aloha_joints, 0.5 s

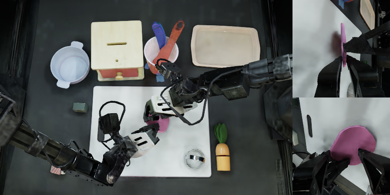R joints -1 8 34 28 18 50, -36 -32 58, -15 52 -84, 22 -81 -54, 51. L joints -28 33 9 -109 -63 -14, -63 -36 45, 66 -53 -54, 16 -59 79, 5. Camera -192 -12 826, 27 1 -96, 1 -100 0
[-0.488, 0.583, 0.155, -1.910, -1.091, -0.239, 0.09, -0.013, 0.132, 0.598, 0.496, 0.312, 0.873, 0.84]

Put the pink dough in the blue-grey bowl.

[-0.486, 0.588, 0.154, -1.914, -1.094, -0.244, 0.00, -0.030, 0.136, 0.601, 0.505, 0.323, 0.851, 1.00]
